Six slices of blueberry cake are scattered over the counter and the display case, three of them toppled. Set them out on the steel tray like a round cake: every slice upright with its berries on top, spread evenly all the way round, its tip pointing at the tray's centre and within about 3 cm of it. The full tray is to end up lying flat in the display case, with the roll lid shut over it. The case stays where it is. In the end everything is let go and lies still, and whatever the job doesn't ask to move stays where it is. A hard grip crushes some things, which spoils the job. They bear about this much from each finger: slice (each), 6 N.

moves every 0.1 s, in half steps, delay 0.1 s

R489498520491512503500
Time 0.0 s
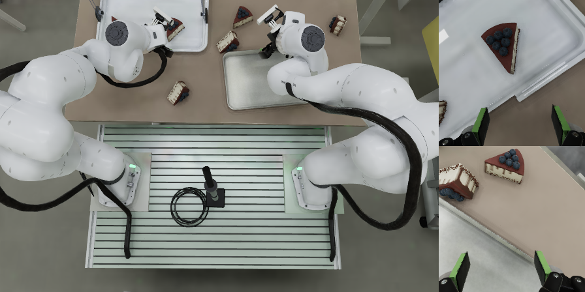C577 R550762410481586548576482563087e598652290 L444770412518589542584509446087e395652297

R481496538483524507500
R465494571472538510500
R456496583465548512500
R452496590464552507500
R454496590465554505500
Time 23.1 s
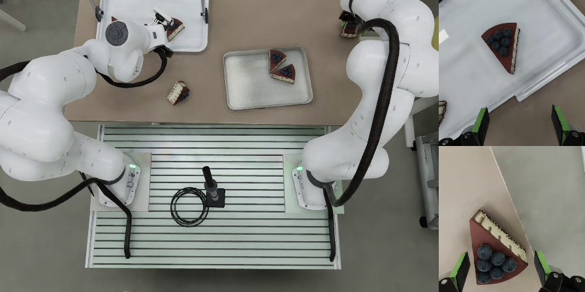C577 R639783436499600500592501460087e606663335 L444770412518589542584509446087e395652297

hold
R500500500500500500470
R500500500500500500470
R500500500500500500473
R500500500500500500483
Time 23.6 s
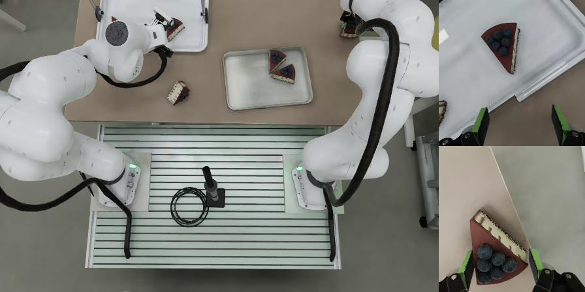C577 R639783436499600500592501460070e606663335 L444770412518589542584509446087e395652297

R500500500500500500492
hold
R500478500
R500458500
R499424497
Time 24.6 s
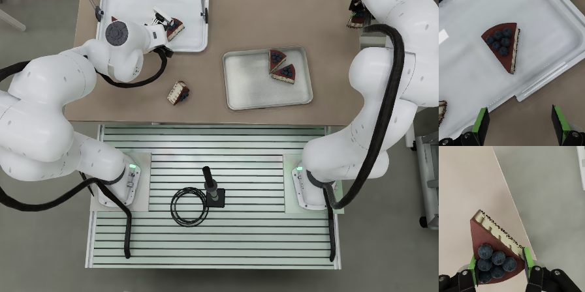C577 R639764436499600501592502461058e606659327 L444770412518589542584509446087e395652297

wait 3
R487496475499496497500
R469494452499490497500
R445490417500482500500
R436488399502478501500
R429492393502476501500
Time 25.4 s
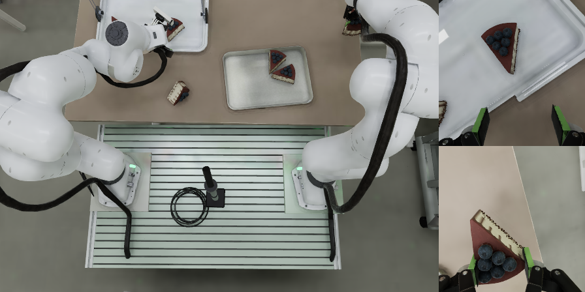C577 R631763424499600499595500470058e604656316 L444770412518589542584509446087e395652297

R428494397503474499500
R426494403503474499500
R426494405503474499500
R421494407502472501500
R418496408500470500500
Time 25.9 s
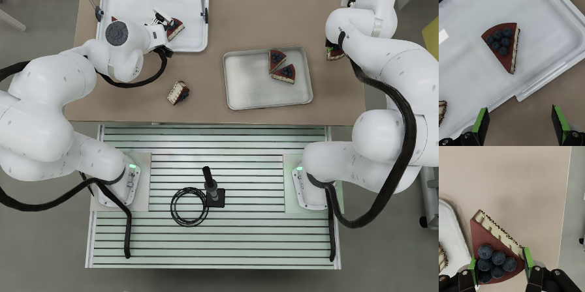C577 R611761398500600500600500495058e601652287 L444770412518589542584509446087e395652297

R412498415500470500500
R406498419500468500500
R400500426502476501500
R398502431502484501500
R392506444500492500500
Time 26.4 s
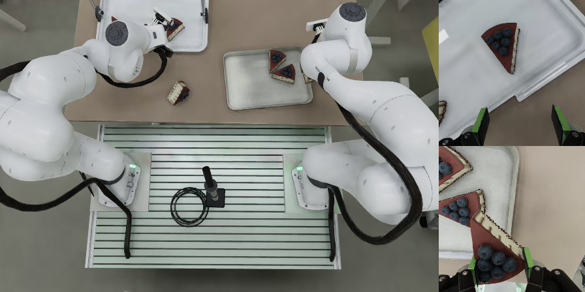C577 R586760377500600500598500521058e602656266 L444770412518589542584509446087e395652297

R386508455
R412544474
R442582485
R477598499
R491580503
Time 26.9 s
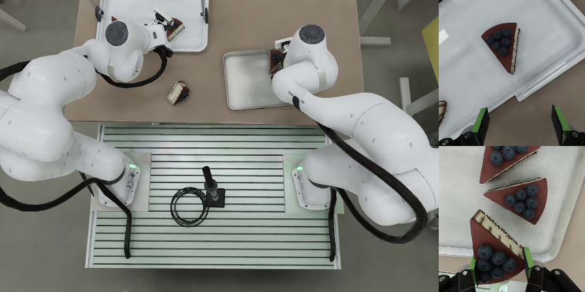C577 R564772368500600499597500524058e602656266 L444770412518589542584509446087e395652297

R499544502
R500530500
R500512500
R500504500
hold
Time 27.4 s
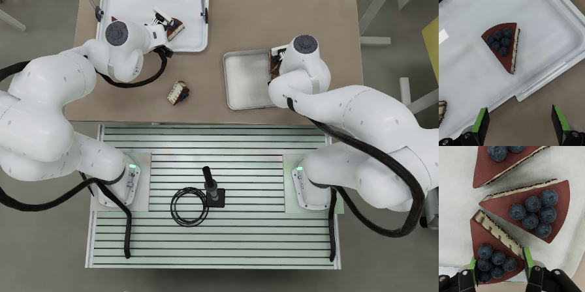C577 R564782368500600500597500523058e600654274 L444770412518589542584509446087e395652297

hold
R500500500500500500516 L503498505503516509500
R500500500500500500516 L505496510507530517500
R500474500500500500513 L508494520508546528500
R500448500500500500505 L508494526510560535500
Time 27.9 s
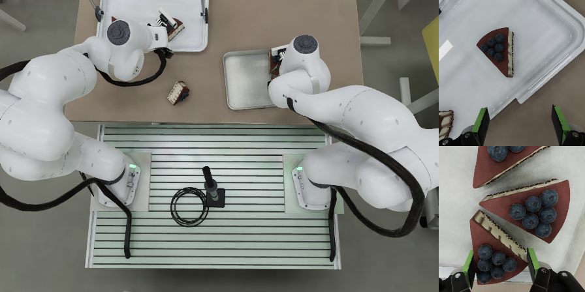C577 R564781368500600500597500523071e600654273 L445769413517589542572519433087e396652298

R513410500500504500500 L511492531509564537500
R527396502500508500500 L510494526509564537500
R567422513500520500500 L511492525509562537500
R594456520498530499500 L510492526509562537500
R612480526498534499500 L510494526507564538500
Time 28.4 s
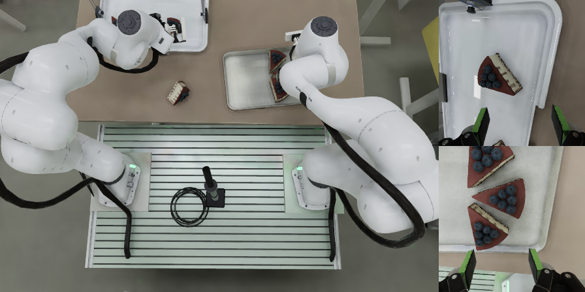C577 R573761370499600500599501512074e603658260 L448767420511590543510542410087e397652303

R605474526500532500500 L510496526505564537500
R603474525501532498500 L510494526505564535500
R608480524498534499500 L510494526505564535500
R607486526498534499500 L508498526503564537500
R608486529498534499500 L510498526503562537500
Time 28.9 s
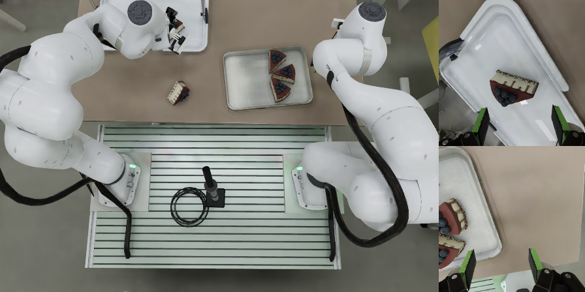C577 R601756377499600501598501479074e598658261 L451766426506590542441538428087e399653309

R603490525499532497500 L512496527503562537500
R601494524498532499500 L510496526503564537500
R574498520500522500500 L510496526501562536500
R548498513500514500500 L508498526499560535500
R515498505501506498500 L507500517500544525500
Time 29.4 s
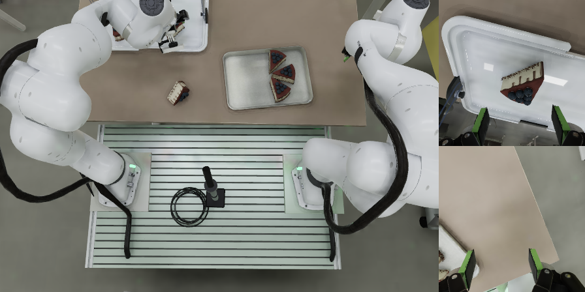C577 R625754383499600500588501453074e597654271 L455765433501591542403511479087e403655314

R508498501 L505498512500526515500
L501500504499512508500
hold
hold
hold
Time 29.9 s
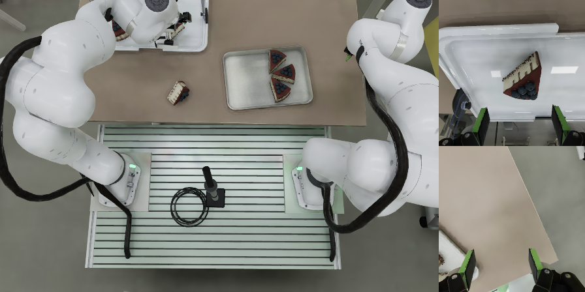C577 R627753383499600501588501452074e597654272 L456765435499591542400500496087e405655317

hold
L498514506
L498530512
L500550521501502498500
L500558525
L498554527
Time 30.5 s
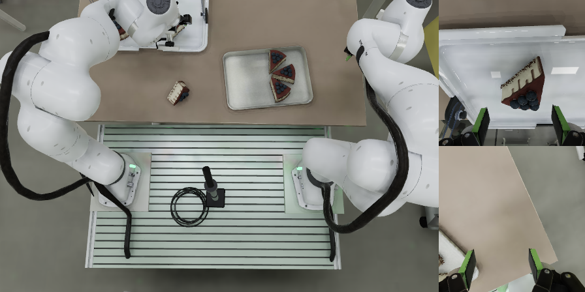C577 R627753383499600501588501452074e597654272 L455772438499591542400500497087e407657322

L500546525502502501500
L502530520
L500522513
L500506506
hold
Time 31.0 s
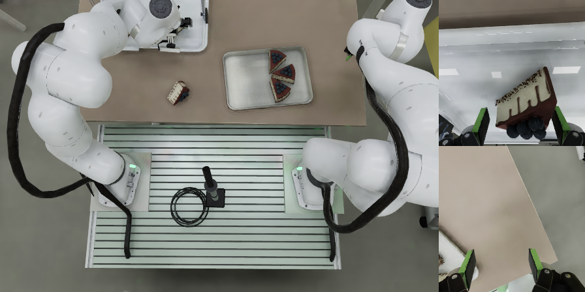C577 R627753383499600501588501452074e597654272 L455782442499591542400500498087e411661329

hold
hold
hold
L500500500500500500471
L500500500500500500471
L500500500500500500474
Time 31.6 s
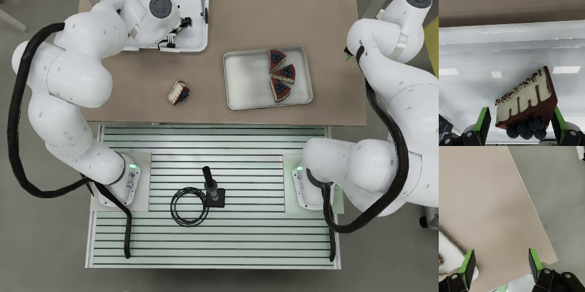C577 R627753383499600501588501452074e597654272 L455782442499591542400500498079e411661330

L500500500500500500484
L500498500500500500493
hold
L499484496
L501470492
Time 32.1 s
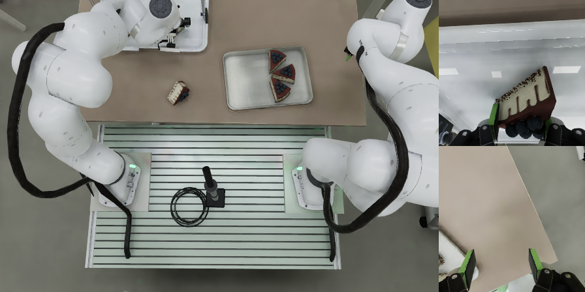C577 R627753383499600501588501452074e597654272 L455781442499591542400500498058e410660329

L500450473
L500444456
L498444447
L500448449
L501466465
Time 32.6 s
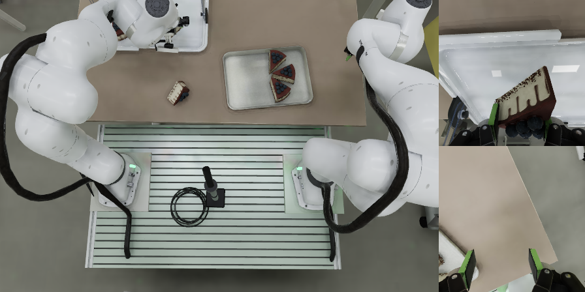C577 R627753383499600501588501452074e597654272 L455768434499590543400500498058e405656318

L502478475
L501492490
L501498496
hold
hold
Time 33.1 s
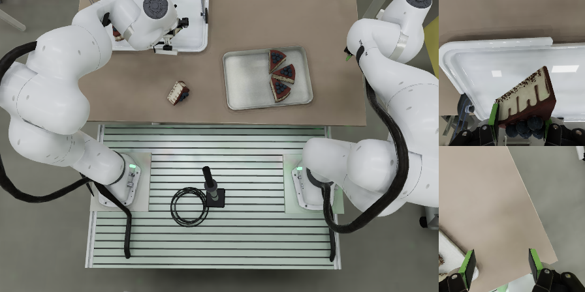C577 R627753383499600501588501452074e597654272 L455764430499590543400500498058e403654313

L521496486498484499500
L540494475498468499500
L570488458499450502500
L581488452501436503500
L586488450501432503500
L585488452501432503500
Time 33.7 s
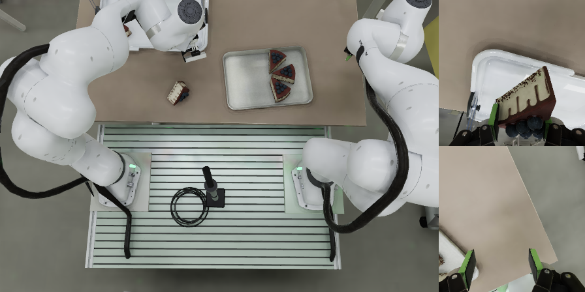C577 R627753383499600501588501452074e597654272 L470762419483591538410501456058e408655314

L582492453499432502500
L586496450497432501500
L588498449497432501500
L586498450497432501500
L586500448499434502500
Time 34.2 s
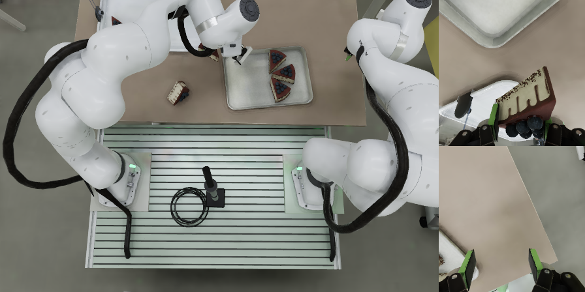C577 R627753383499600501588501452074e597654272 L492761405463591519455501410058e425664324

L587500446499434502500
L589504445498432499500
L589504447498432499500
L585506452497434501500
L584508449497436501500
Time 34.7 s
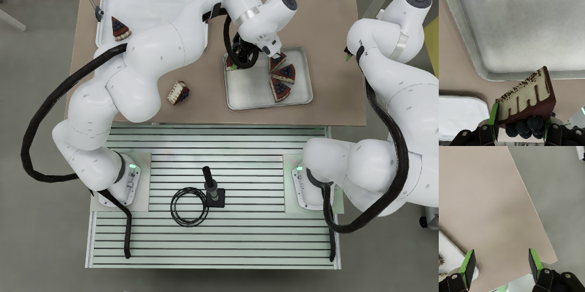C577 R627753383499600501588501452074e597654272 L514763390459591493519501402058e443679333

L562506463498454499500
L539502477500472500500
L516496490500488500500
L506496496
hold
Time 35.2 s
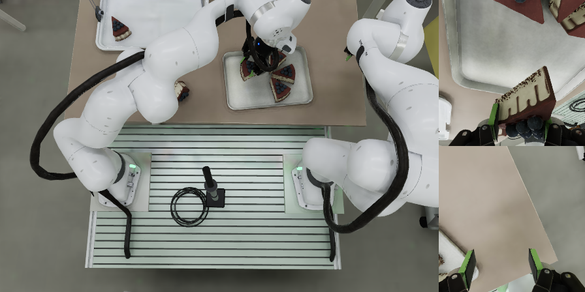C577 R627753383499600500588501452074e597654272 L526764383463591480547500412058e452691336

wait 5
L501516498
L500530500
L502552501
L502560501
L502560501
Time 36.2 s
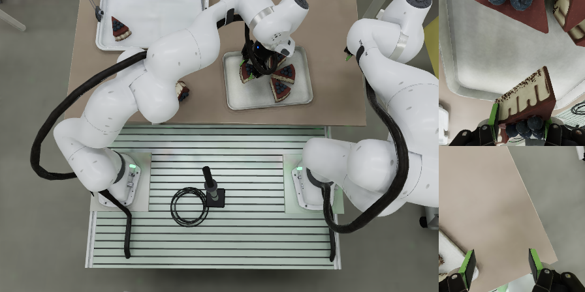C577 R627753383499600500588501452074e597654272 L526771383462590480547500412058e452691336

L502552501
L502534501
L502524501
L502510501
L500506500
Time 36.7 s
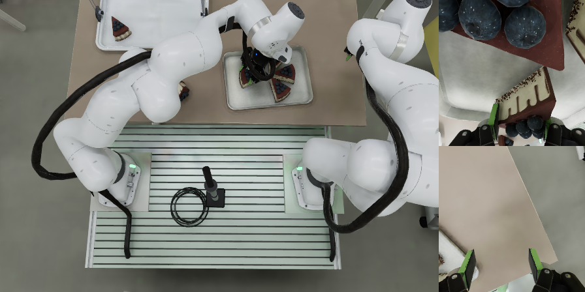C577 R627753383499600500588501452074e597654272 L526781383462590480547500412058e453693337

L500504500
hold
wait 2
L500502500500500500516
L500500500500500500516
L502474501500500500513
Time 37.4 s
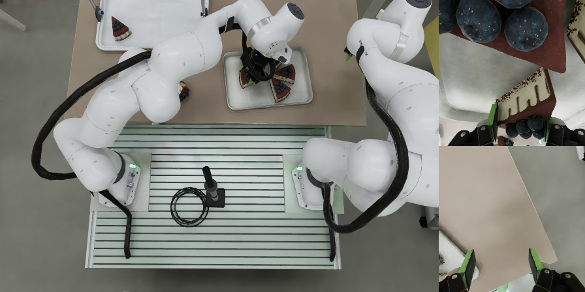C577 R627753383499600500588501452074e597654272 L526781383463590480547500412065e452692337

L502446501
L486410498
L470400495
L432434484
L400474476
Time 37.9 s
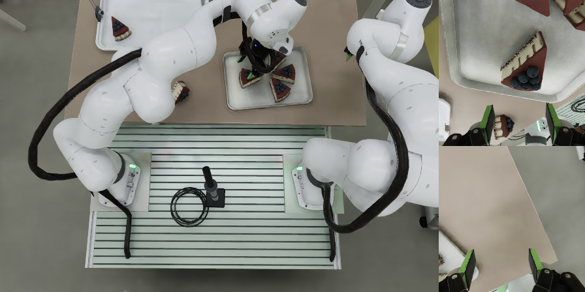C577 R627753383499600500588501452074e597654272 L522764382462591480547500412074e447685334

L383502471504496495500
L388498474510492489500
L391496473516486482500
L393502472520480477500
L392510471519478475500
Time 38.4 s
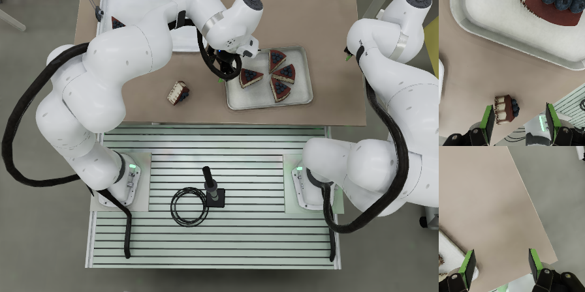C577 R627753383499600500588501452074e597654272 L494761376472595486555504416074e421661318

L391510473519478475500
L398512478517480474500
L402514477517480474500
L428512481511486480500
L454508487506492487500
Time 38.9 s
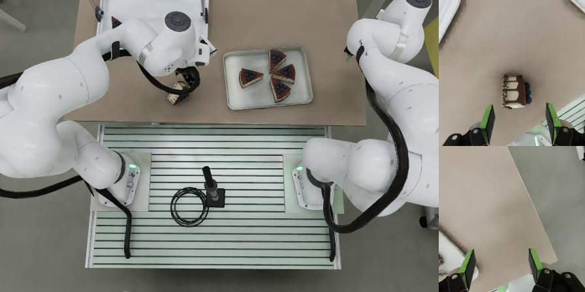C577 R627753383499600500588501452074e597654272 L467764370496600498571502430074e393652294

L489500496502496494500
hold
L504498501
hold
hold
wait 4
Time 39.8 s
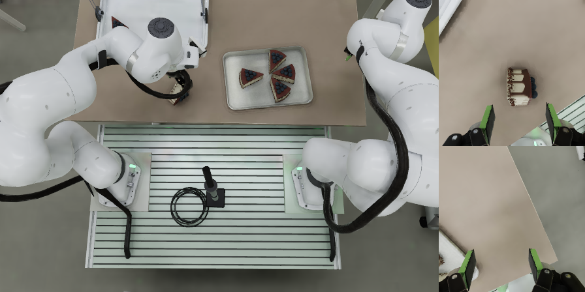C577 R627753383499600500588501452074e597654272 L463764369500600500573500432074e387653289

L499514502500502500513
L497530501500502500513
L496554505500502500510
L494564506
L479542525
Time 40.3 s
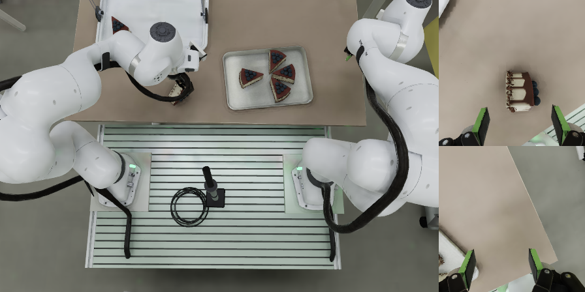C577 R627753383499600500588501452074e597654272 L463772369500600499572500431087e389652291

L464514539
L453484548
L453478542
L453480542
L450490545
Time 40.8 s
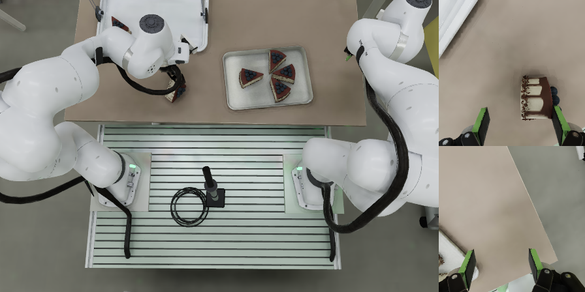C577 R627753383499600500588501452074e597654272 L453773379500600500572500431087e391652295

L449500547
L453502548
L481480521
L506456496502498501500
L529454467502494501500
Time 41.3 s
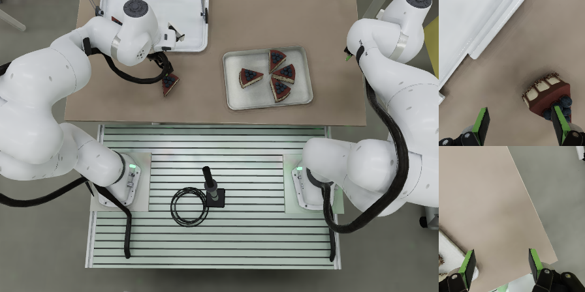C577 R627753383499600500588501452074e597654272 L444770388500600500572500431087e390652296

L536470461500492500500
L529490467
L519492481
L504494493
L501496496
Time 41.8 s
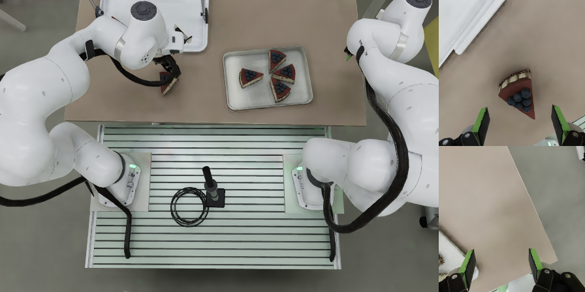C577 R627753383499600500588501452074e597654272 L451764382500600500575500434087e388653291

hold
hold
L494516500500494500500
L489532501500490500500
L486554504502492501500
L488564505502492501500
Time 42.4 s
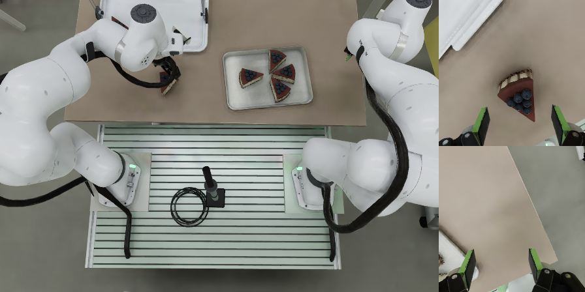C577 R627753383499600500588501452074e597654272 L450768381500600499578500437087e389652292

L491562503
L494556504
L499538504
L499526504
L499510504
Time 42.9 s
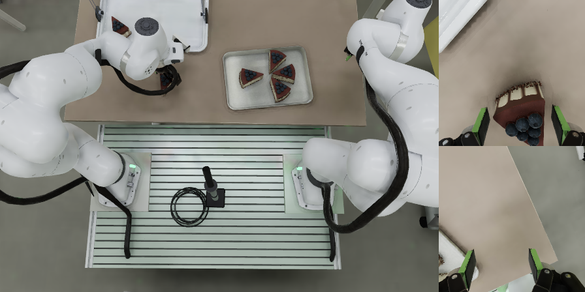C577 R627753383499600500588501452074e597654272 L449782381500600500580500439087e394652298

L497502501
hold
hold
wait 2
L497500501500500500471
L498500499500500500471
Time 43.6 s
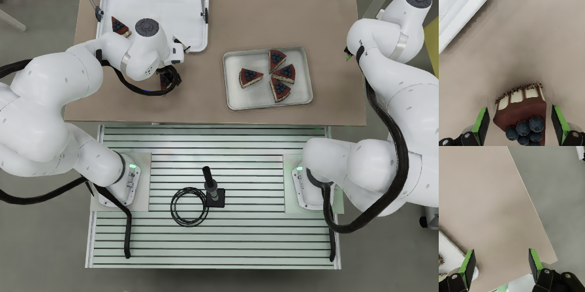C577 R627753383499600500588501452074e597654272 L449783382500600500580500439085e394652299

L500500500500500500474
L500500500500500500484
L500498500500500500493
hold
L500478500
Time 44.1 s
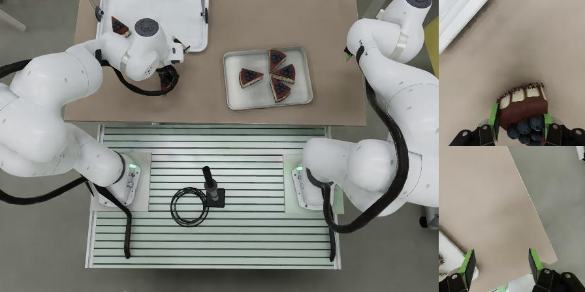C577 R627753383499600500588501452074e597654272 L448782382500600500580500439058e393652298

L500458500
L500424500
L499412497
L498430499
L500458500
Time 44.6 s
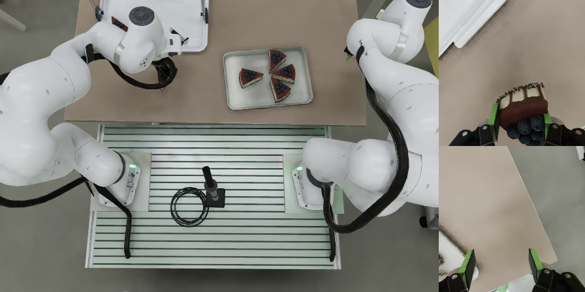C577 R627753383499600500588501452074e597654272 L448767382500600500579500439058e389652291

L502488501
L502496501
hold
hold
L527496507500492500500
L555492513500484500500
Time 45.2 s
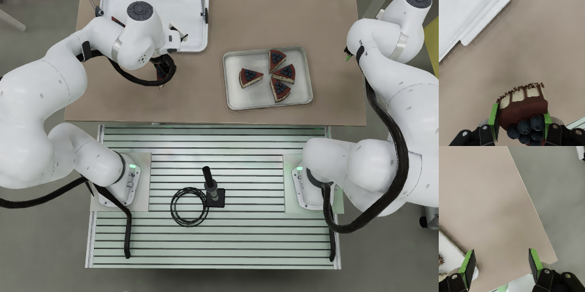C577 R627753383499600500588501452074e597654272 L449764382500600500580500440058e389653290

L598488523500474500500
L617488527498468499500
L625488528498466499500
L621490529497466501500
L619494528499466502500
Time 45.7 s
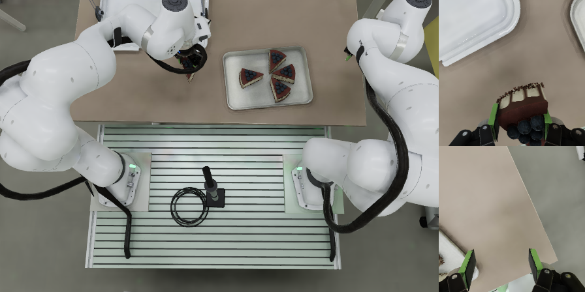C577 R627753383499600500588501452074e597654272 L475761388500600500593500464058e401653303

L621496529499466502500
L619500528499466502500
L619502530500466500500
L619504530500466500500
L619508530499466502500
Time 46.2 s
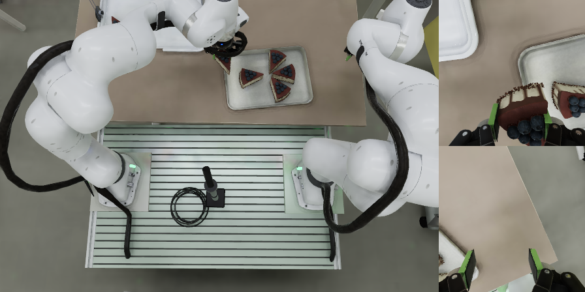C577 R627753383499600500588501452074e597654272 L507762395501600500600499496058e419660321

L617510529499468502500
L617512529499470502500
L584508521499478502500
L553502517499486502500
L518496508500492500500
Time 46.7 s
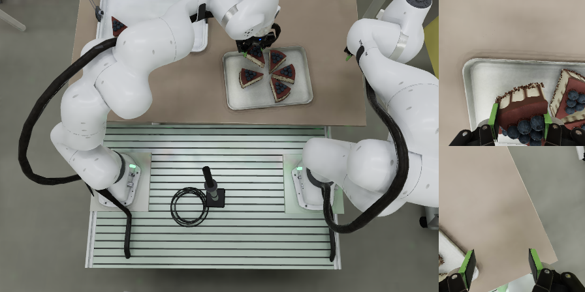C577 R627753383499600500588501452074e597654272 L534765401500600500598500522058e437674333

L504498501
hold
hold
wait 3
L498514499
L496530501
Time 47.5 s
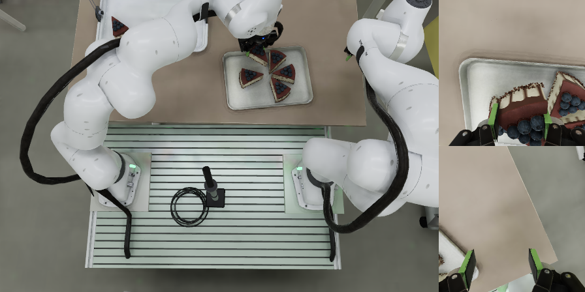C577 R627753383499600500588501452074e597654272 L535765402500600500597500524058e438676334

L497550501
L502558501500502500500
L502558501
L501552503
L501534503
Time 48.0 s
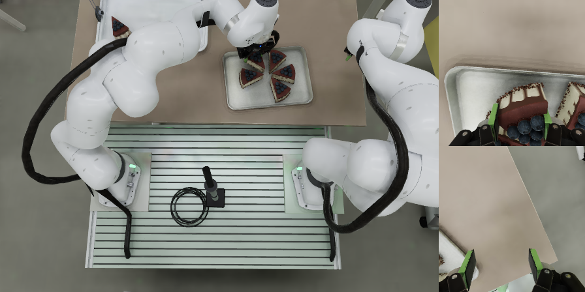C577 R627753383499600500588501452074e597654272 L535778402500600499597501524058e440678335

L502522501
L502508501
L502508501
L502506501
L502504501
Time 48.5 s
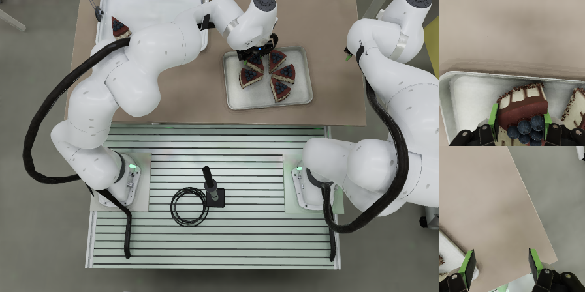C577 R627753383499600500588501452074e597654272 L535782402500600500597500524058e441679336

L502504501
L502504501
L502504501
L502504501
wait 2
L500502500500500500516
L500500500500500500516
L500470500500500500513
L499434502
L470404503502500501500
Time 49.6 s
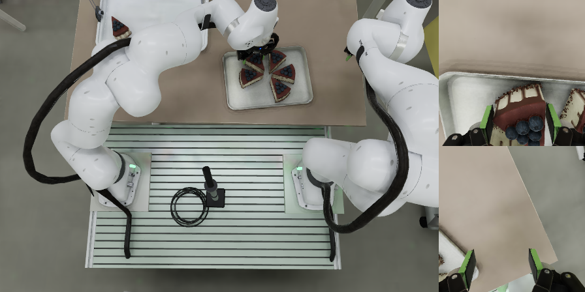C577 R627753383499600500588501452074e597654272 L535779402500600500597500524074e440678335

L444402505506502502500
L401438514510502501500
L374476518514502502500
L365502520516502503500
L370496519518502502500
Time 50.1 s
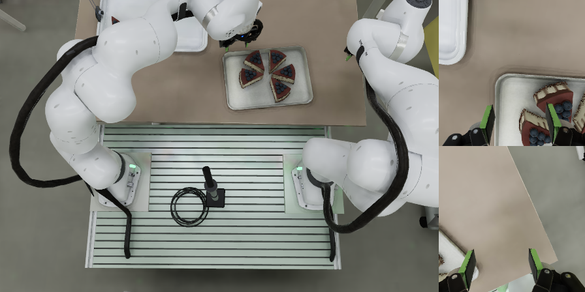C577 R627753383499600500588501452074e597654272 L514763407498600509597500523074e426665326

L373488516518504502500
L369494516516504503500
L367498520516502503500
L371498521516502503500
L370500517516502501500
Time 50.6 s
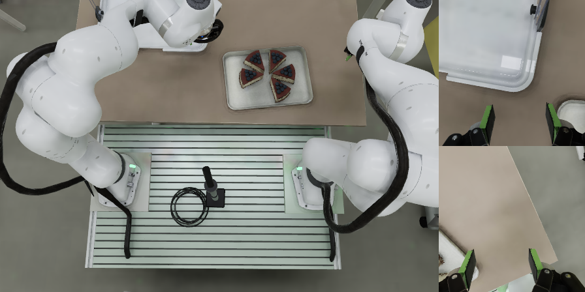C577 R627753383499600500588501452074e597654272 L480762413495597524598500521074e409655314

L370500517518502502500
L372502520518504504500
L372502520516504503500
L372504520516502503500
L370506519518502504500
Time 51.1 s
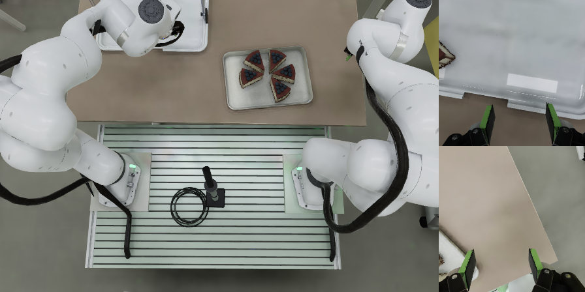C577 R627753383499600500588501452074e597654272 L446762419493592539598499519074e396652303

L374510518518502504500
L374510520518502504500
L376510519516502503500
L381510518516502503500
L414506512511502504500
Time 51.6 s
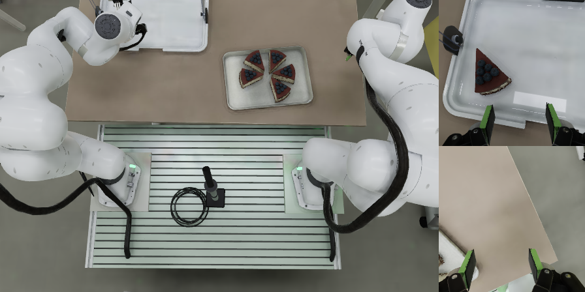C577 R627753383499600500588501452074e597654272 L412765425491585552599500517074e391652298

L444506509508502502500
L484502505
L493500502
hold
hold
